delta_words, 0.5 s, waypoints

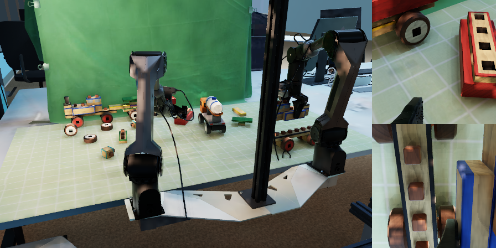R 409 383 1123, 1 100 2, -38 -1 93, 63. L -58 417 1216, 20 42 88, 97 3 -23, 96. Camera 499, 0 36 93, 100 0 0

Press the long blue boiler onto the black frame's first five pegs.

R right 25 down 2 near 14 tipnear 1 ccw 1 close 11 L right 0 tipaway 0 open 1
